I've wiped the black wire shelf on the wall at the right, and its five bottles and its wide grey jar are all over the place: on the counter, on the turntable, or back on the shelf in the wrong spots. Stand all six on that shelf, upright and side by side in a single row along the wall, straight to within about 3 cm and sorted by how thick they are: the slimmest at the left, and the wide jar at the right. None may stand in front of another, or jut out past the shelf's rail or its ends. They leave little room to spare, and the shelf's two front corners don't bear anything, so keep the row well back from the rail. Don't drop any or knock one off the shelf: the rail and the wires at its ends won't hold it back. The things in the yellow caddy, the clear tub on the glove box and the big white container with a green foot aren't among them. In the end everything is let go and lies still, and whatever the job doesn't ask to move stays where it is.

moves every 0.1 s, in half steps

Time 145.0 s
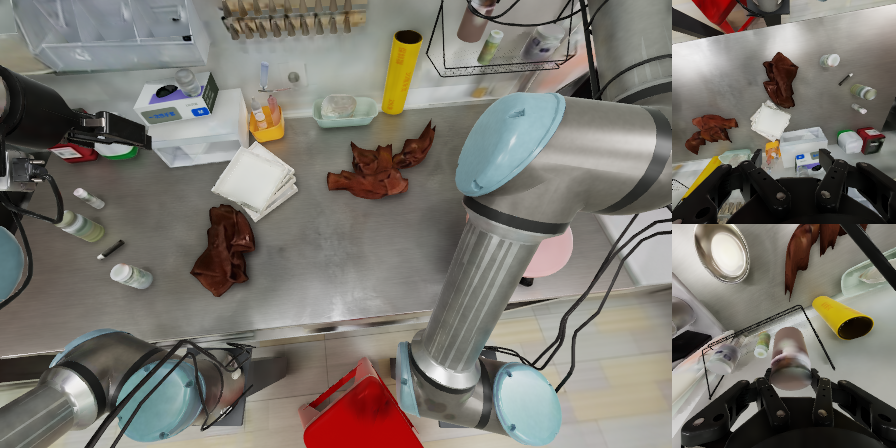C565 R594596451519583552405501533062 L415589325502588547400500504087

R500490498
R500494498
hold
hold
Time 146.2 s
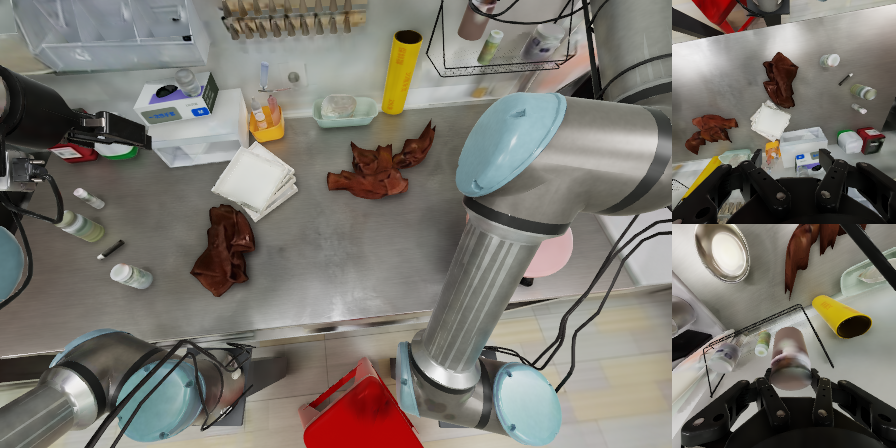C565 R594595451519583552405501533062 L415589325502588547400500504087

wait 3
R511498504500502500490
R541496517500506500490
R587492532500510500490
R633492544498516500490
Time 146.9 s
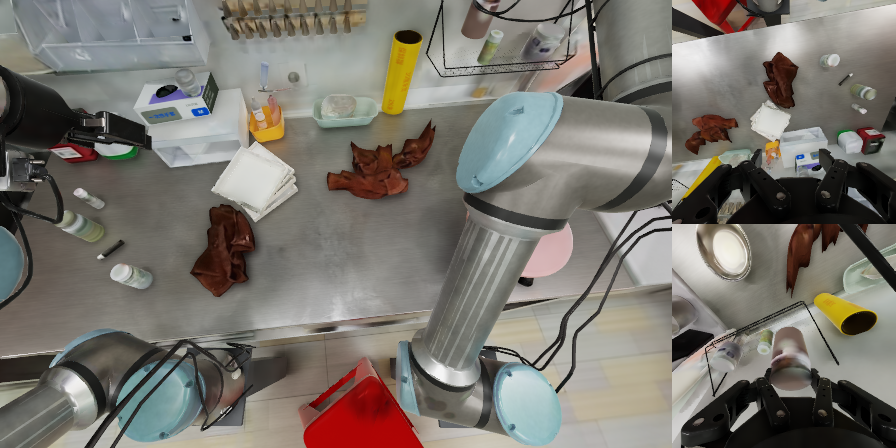C565 R599594453520583552406501534062 L415589325502588547400500504087

R675494549498522500490
R698498545498524500490
R705502534498524500490
R688506521498522500490
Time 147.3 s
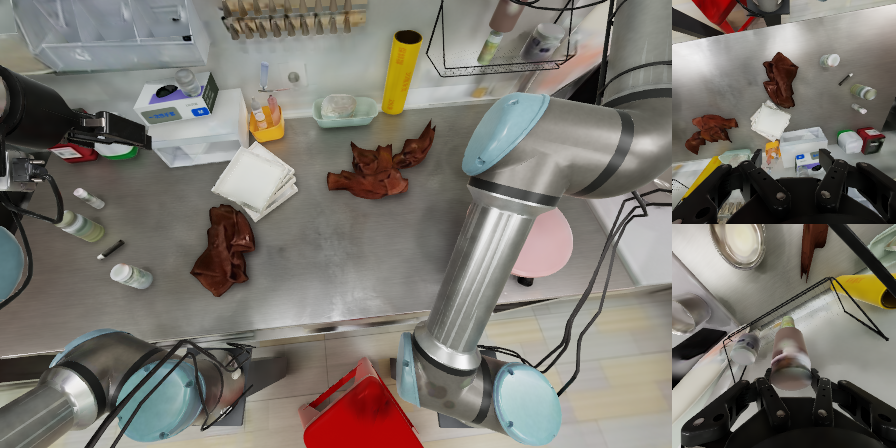C565 R621594458525584549410502543062 L415589325502588547400500504087

R648508511498518500490
R600506503500512500490
R559504500500508500490
R530502499
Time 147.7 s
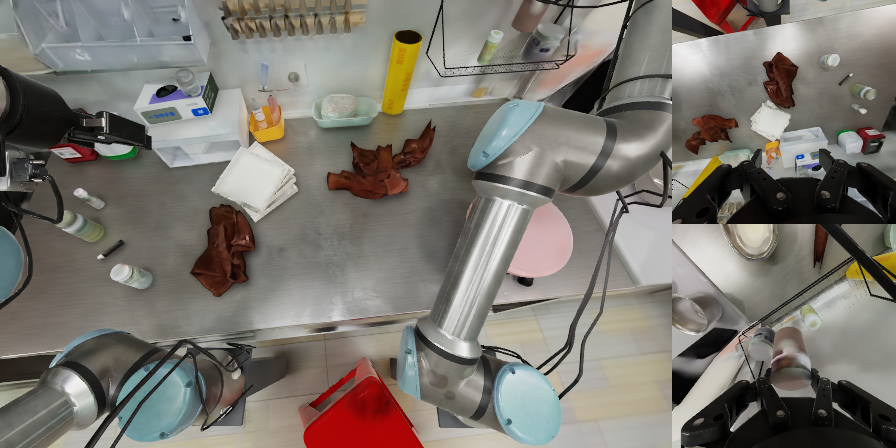C565 R635594459527584547412502548062 L415589325502588547400500504087

R514502500
R506502499
R504502499
hold
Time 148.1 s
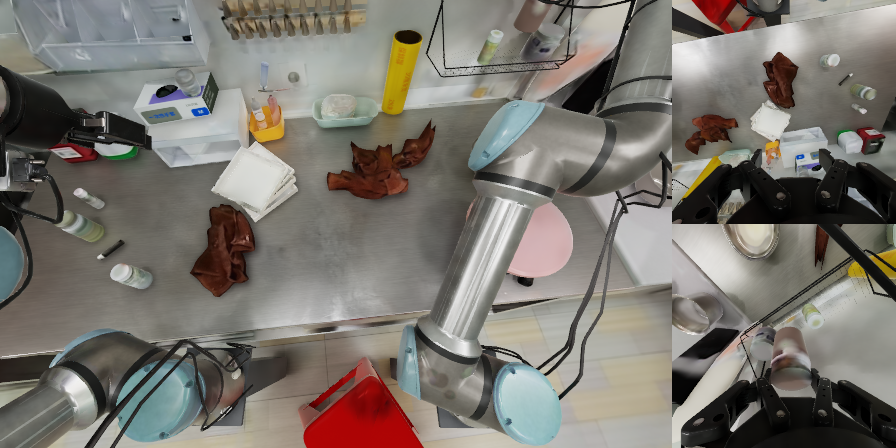C565 R636594459528584547413502549062 L415589325502588547400500504087

hold
hold
hold
R498496500
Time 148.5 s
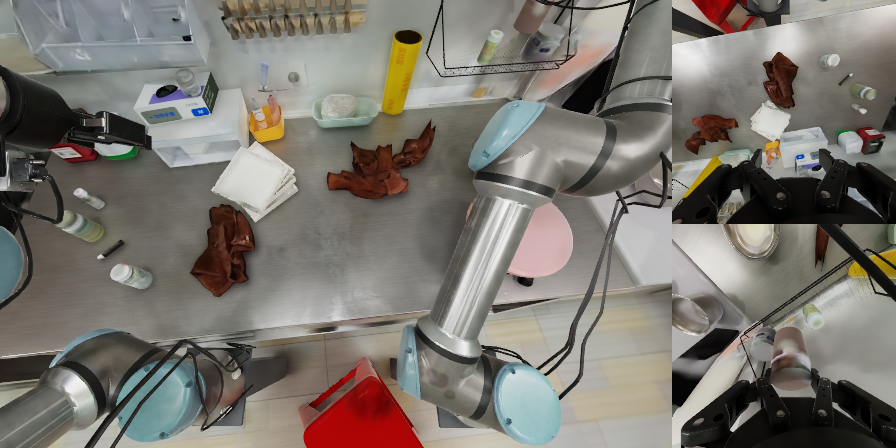C565 R636595459528584547413502549062 L415589325502588547400500504087

R498496500
R498496500
R503506504
R507520507
R512532508
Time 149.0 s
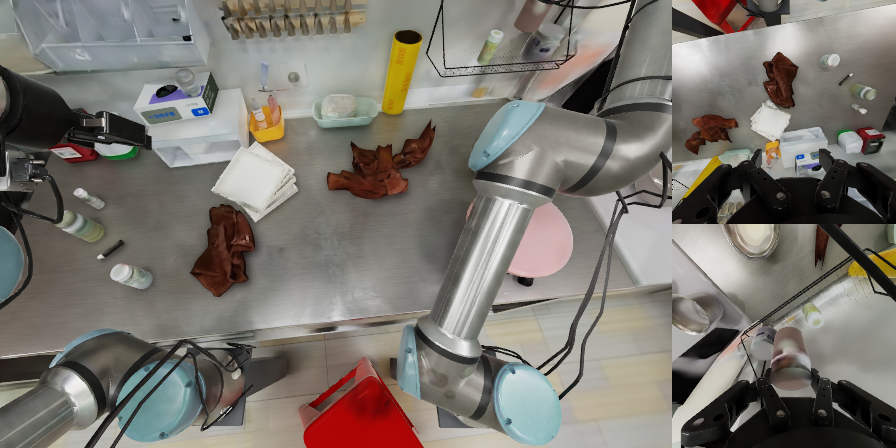C565 R637595460528584547413502549062 L415589325502588547400500504087

R514542512
R514548510
R512548510
R510548509
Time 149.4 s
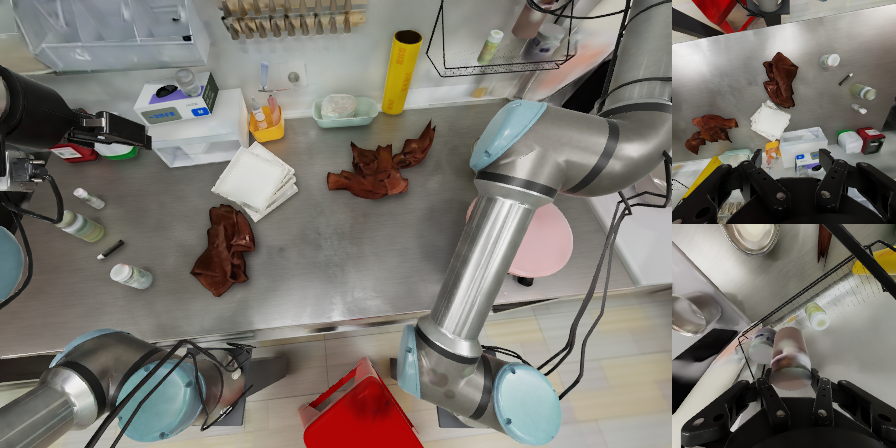C565 R638600461528584547413502549062 L415589325502588547400500504087

R509550507
R509550507
R507550505
R507552503
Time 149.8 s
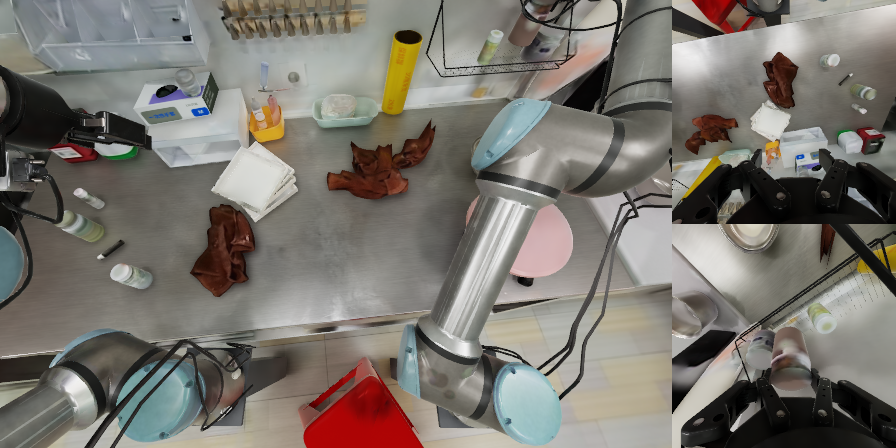C565 R639606462528584547413502549062 L415589325502588547400500504087

R505552503
R504552501
R502552502
R502552502
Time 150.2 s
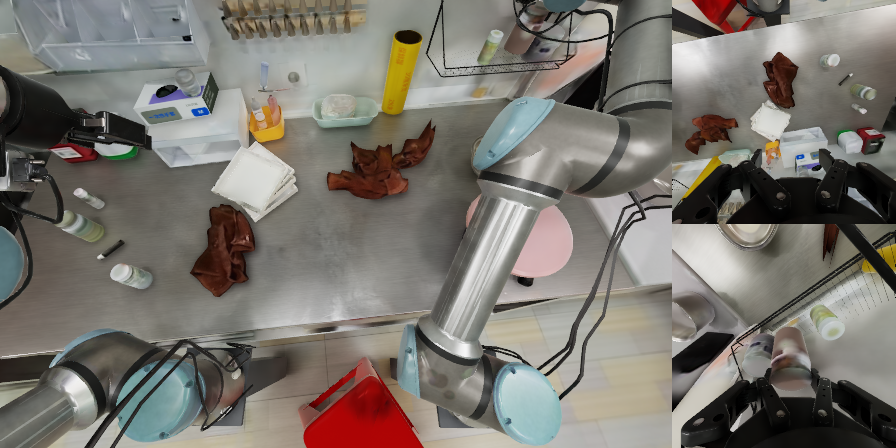C565 R640612462528584547413502549062 L415589325502588547400500504087

R502542502
R502534500
R502528500
R502524500
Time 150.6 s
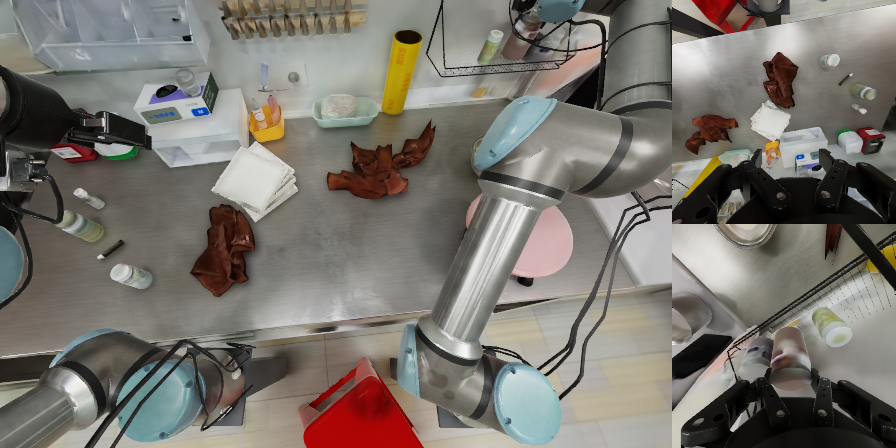C565 R640616462528584547413502549062 L415589325502588547400500504087

R500522500
R500520500
R500516500
R500512500
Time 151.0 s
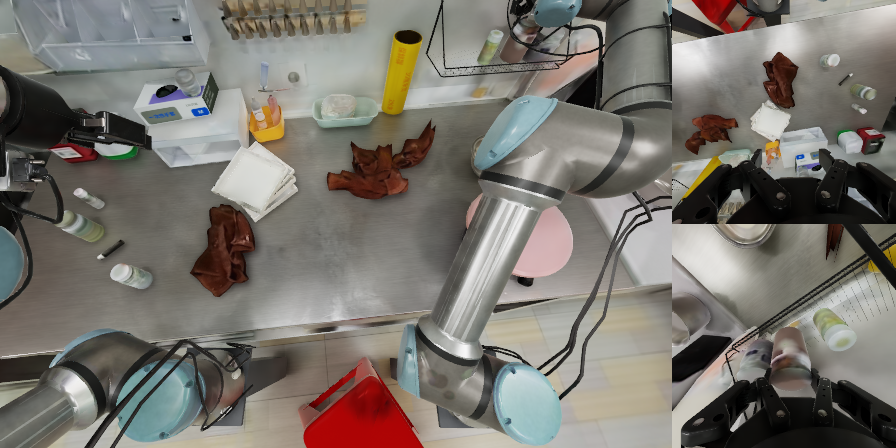C565 R640618462528584547413502549062 L415589325502588547400500504087

R500510500
R500506500498500500514
R500504500498500500510
R500502500500500500510
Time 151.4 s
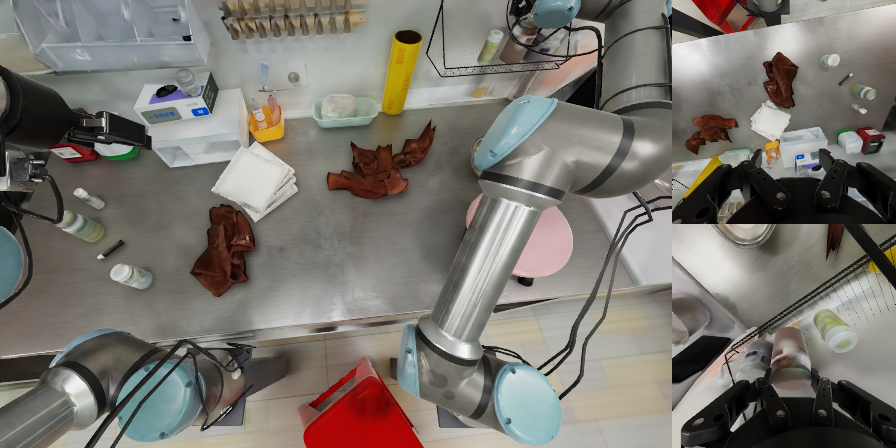C565 R640619462528584547413502549063 L415589325502588547400500504087

R500502500500500500510
R500506500500500500508
R500506500
R500504500
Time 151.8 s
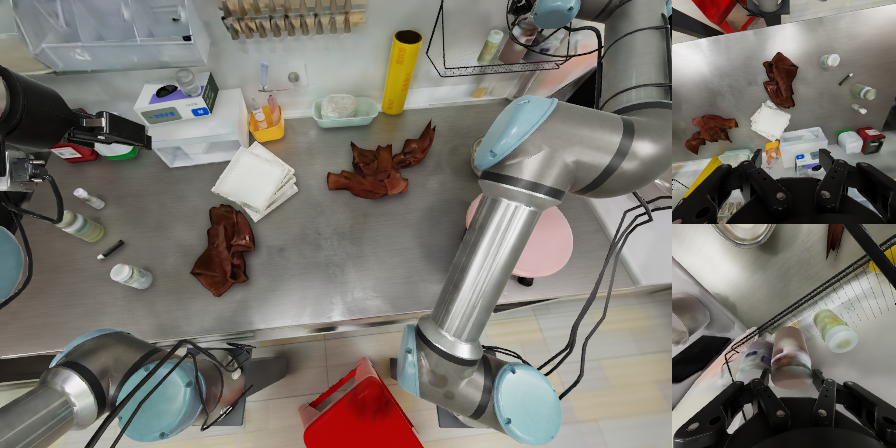C565 R640619462528584547413502549072 L415589325502588547400500504087

hold
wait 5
R500488500
R500476500
R500464500
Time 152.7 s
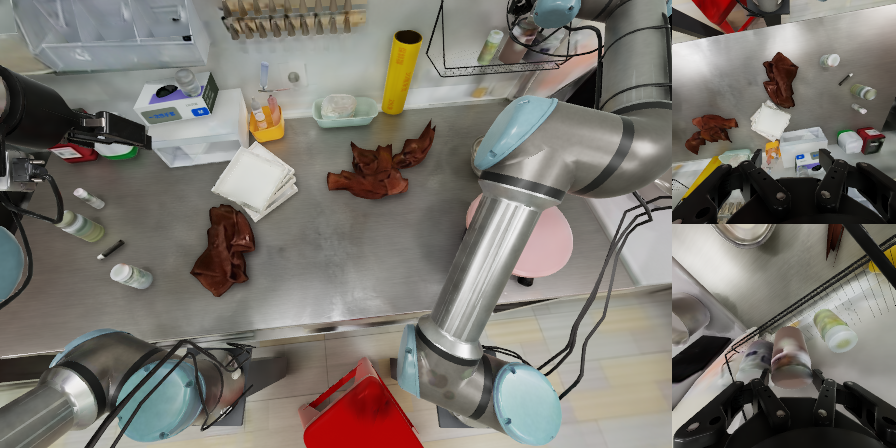C565 R640618462528584547413502549072 L415589325502588547400500504087

R500460500
R501458496
R500456490
R502460487500500500516
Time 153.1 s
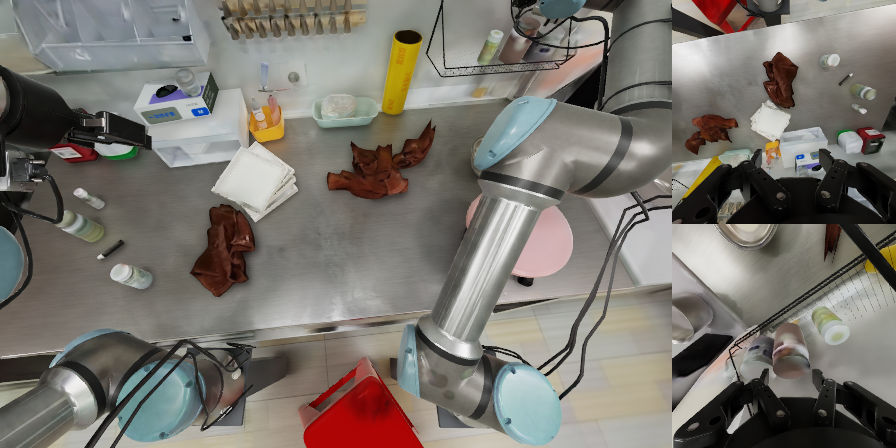C565 R640614462528584547413502549072 L415589325502588547400500504087

R502460486500500500516
R502464487500500500516
R501474492500500500516
R501482496
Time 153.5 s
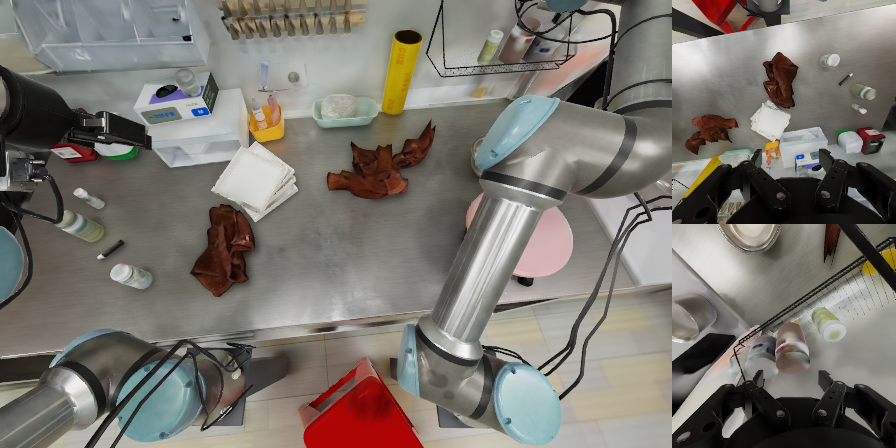C565 R640611460528584546413502549087 L415589325502588547400500504087

R502486498
R502490498
R500492498
R500494500
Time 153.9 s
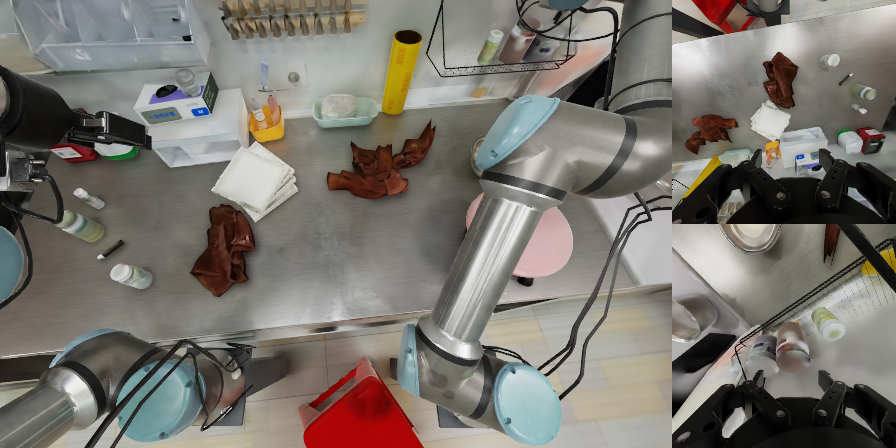C565 R640610460528584546413502549087 L415589325502588547400500504087

R500494500
R500496500
hold
hold
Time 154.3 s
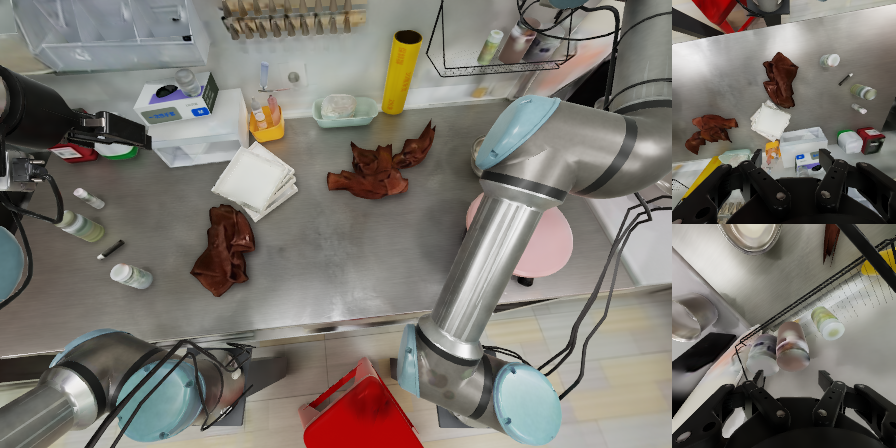C565 R640609460528584547413502549087 L415589325502588547400500504087

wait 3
L491506510500496500500
L469524534500486500500
L430552567498472500500
L375590600498456500500
L313630619496438499500
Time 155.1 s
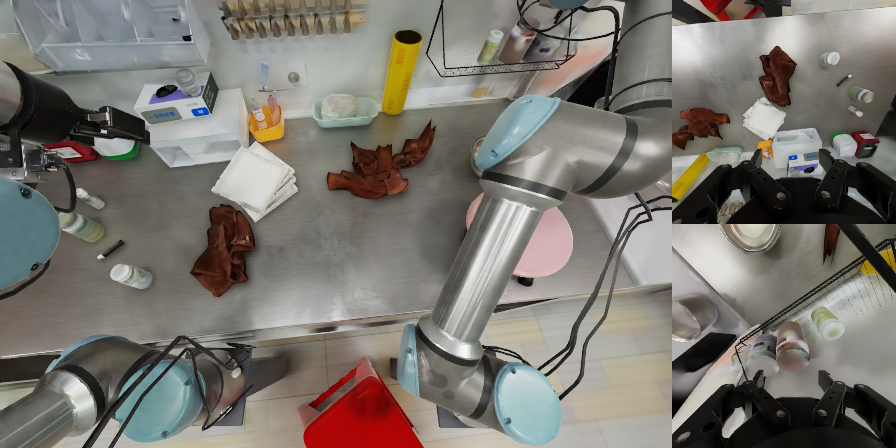C565 R640609460528584547413502549087 L407594332497588547400500494087

L336614597496448499500
L284646588496438499500
L333612557498454498500
L278648542496444499500
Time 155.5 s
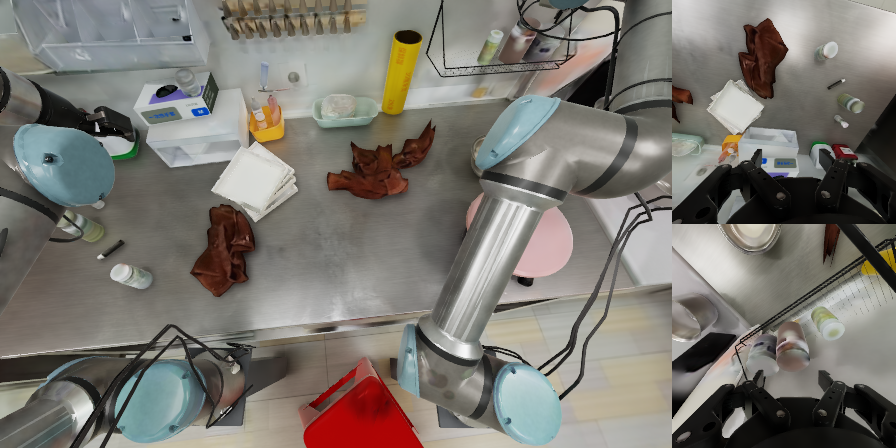C565 R640609460528584547413502549087 L385610344487589543404500471087

L327616523498456498500
L271656501498444498500
L322622492498458498500
L277656463498446498500
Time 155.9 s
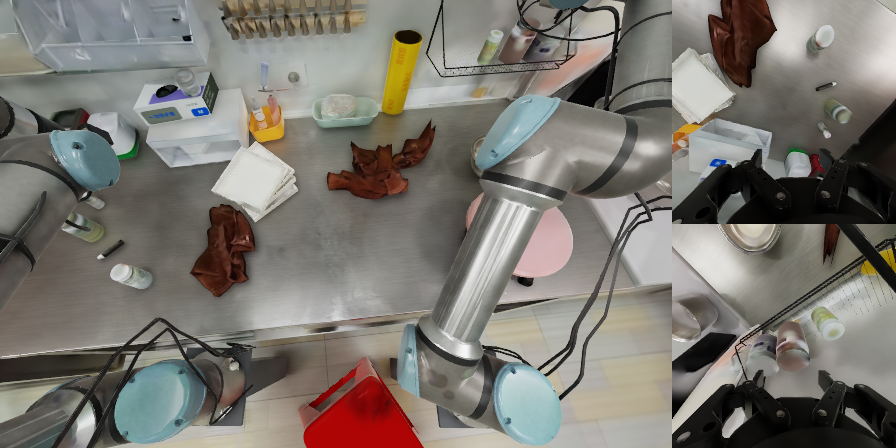C565 R640609460528584547413502549087 L361626346479590539413500452087

L330622464498460498500
L298648433498452498500
L290660408498448498500
L332630419498458498500
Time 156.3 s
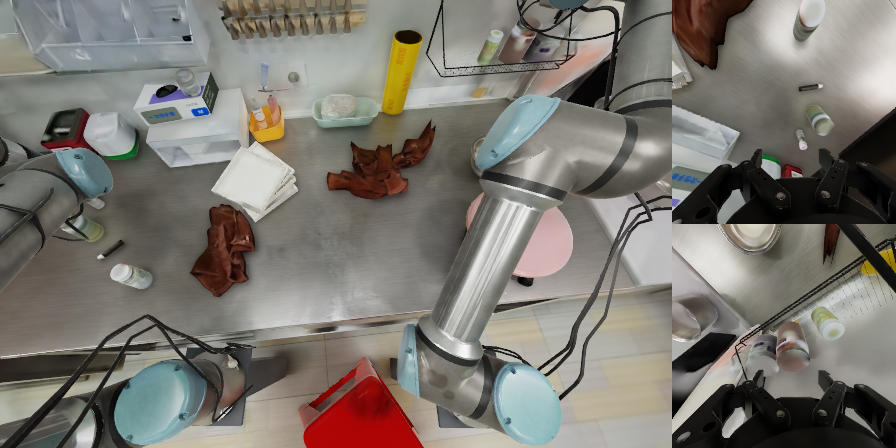C565 R640609460528584547413502549087 L337643339472590533424500435087

L343624411498460498500
L381596423498470498500
L417568443498478500500
L449544462500486500500
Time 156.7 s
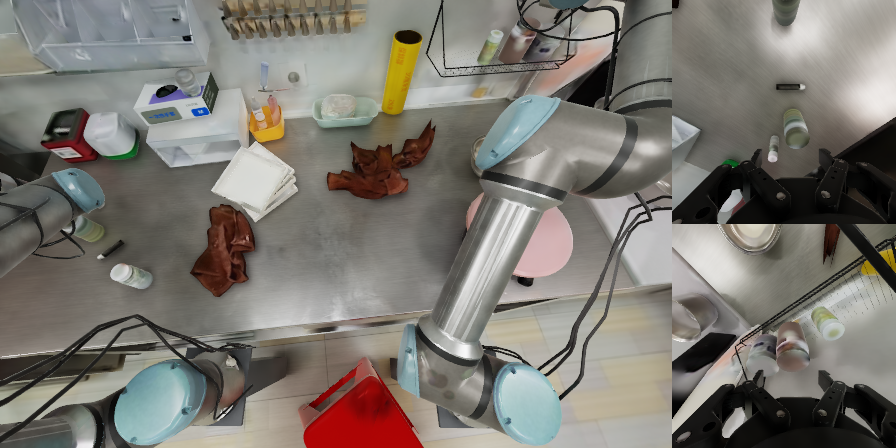C565 R640609460528584546413502549087 L322655330469591528433500426087

L474524478500492500500
L488512490
L493506495
L498504498
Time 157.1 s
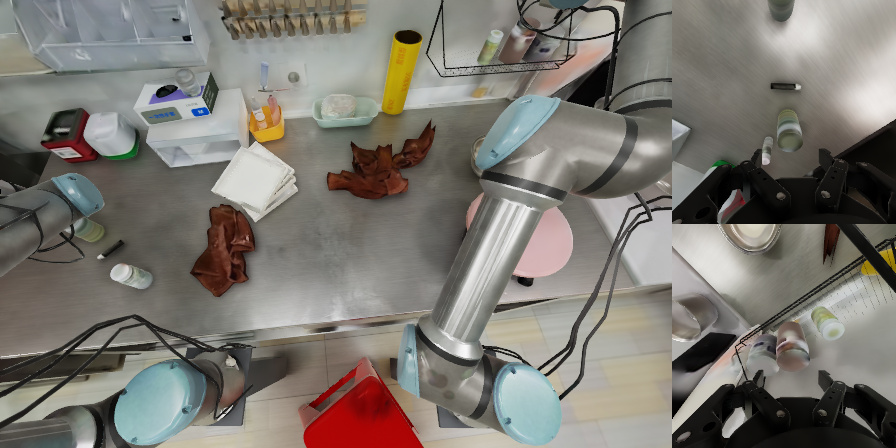C565 R640609460528584547413502549087 L319657328468591527435500424087

hold
hold
hold
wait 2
L493508505500500500488
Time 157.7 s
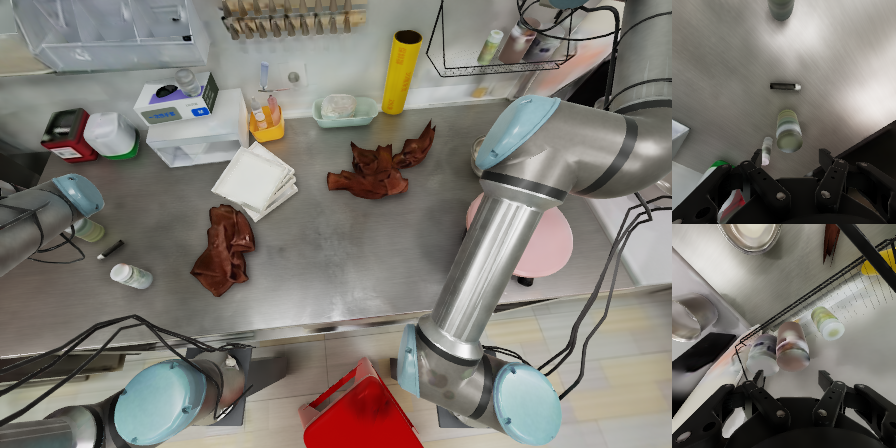C565 R640609460528584547413502549087 L319658328468591527435500424087

L485516509500500500488
L485516509500500500488
L485522509
L487530508500502500493
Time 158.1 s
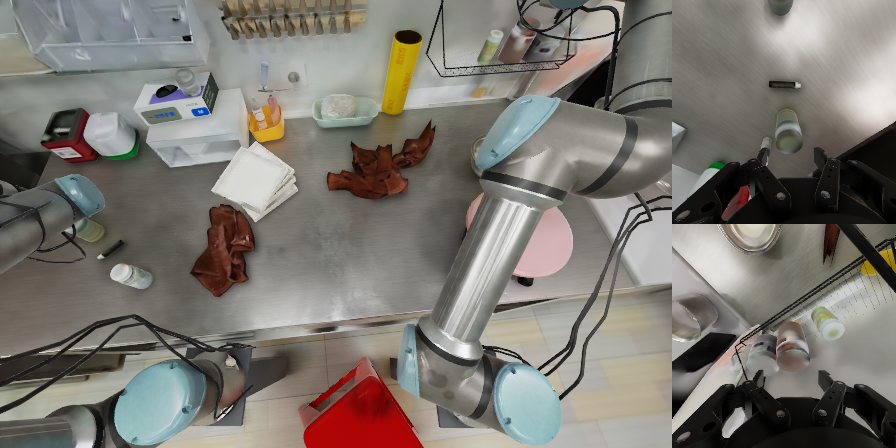C565 R640609460528584547413502549087 L318660329468591527435500424075

L491528508
L493534505
L496538503
L498538500
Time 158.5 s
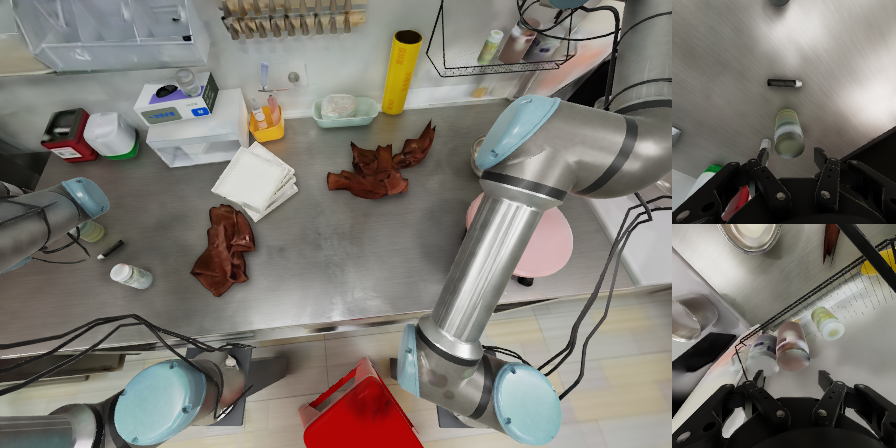C565 R640609460528584547413502549087 L317664329468591527435500424076

L500534500500500500495
L500528500500500500495
L500522500500500500490
L500516500500500500490
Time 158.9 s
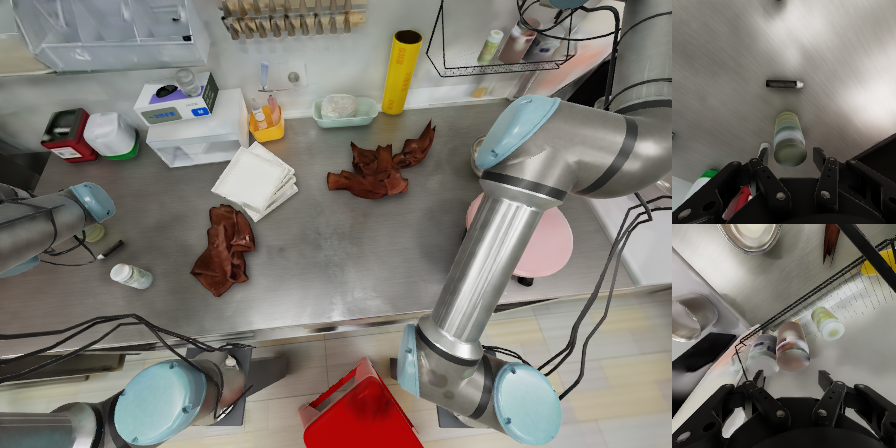C565 R640609460528584547413502549087 L317668329468591527435500424072

L500510500500500500487
L500508500500500500490
L500504500500500500460
L500502500500500500460
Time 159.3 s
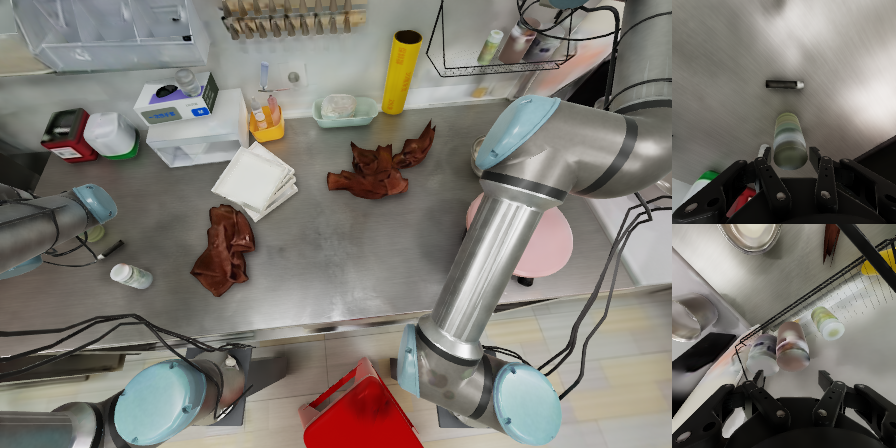C565 R640609460528584547413502549087 L317669329468591527435500424061

L500500500500500500460
L500500500500500500460
L500500500500500500460
L500500500500500500460
